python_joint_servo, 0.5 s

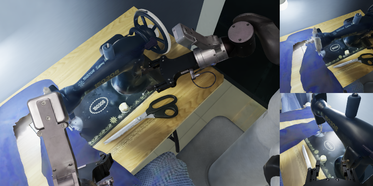R joints -1 5 -38 -113 -6 41 22, 352 153 113, 47 78 -41, 85 -52 -1, 49. L joints 78 50 -93 -127 -46 60 -57, 253 432 240, 50 -23 -84, -38 -92 3, 71. Camera 93 433 783, 33 -31 -89, -69 -73 0
right.servo_j([-0.026, 0.079, -0.671, -1.969, -0.102, 0.719, 0.383])
right.gripper.move(0.049)
left.servo_j([1.370, 0.880, -1.625, -2.212, -0.796, 1.054, -1.000])
left.gripper.move(0.071)

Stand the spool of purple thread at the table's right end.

right.servo_j([-0.045, 0.115, -0.703, -2.018, -0.085, 0.721, 0.346])
right.gripper.move(0.050)
